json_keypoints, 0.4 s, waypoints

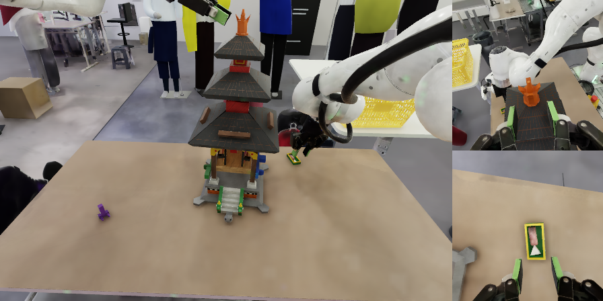R 651 -247 51, 14 17 -98, 27 -96 -13, 43. L 532 38 504, -9 -88 -47, -99 11 0, 46. Camera -101 18 577, 82 1 -57, 3 -100 2
{"right": {"points": [634.1, -266.9, 168.6, 642.4, -216.7, 55.5, 659.1, -276.5, 47.5]}, "left": {"points": [543.0, 143.4, 560.0, 499.0, 41.4, 503.9, 564.2, 34.4, 504.0]}}

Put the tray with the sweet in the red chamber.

{"right": {"points": [639.4, -260.9, 134.6, 647.7, -210.9, 21.5, 664.4, -270.4, 13.6]}, "left": {"points": [543.2, 143.6, 559.9, 498.9, 41.6, 504.0, 564.7, 34.4, 504.1]}}
